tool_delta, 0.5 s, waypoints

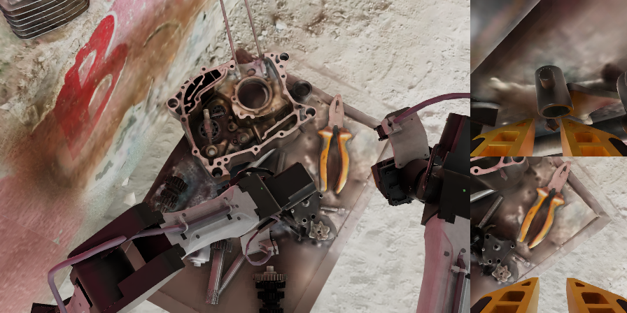R 247 886 241, -18 88 43, 93 1 36, 19. L 14 1070 238, -12 93 35, -97 -3 -25, 17. Camera 1083, 0 96 28, 100 0 0

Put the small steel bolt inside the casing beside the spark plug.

R500500500500500500499 L506498501503506501486
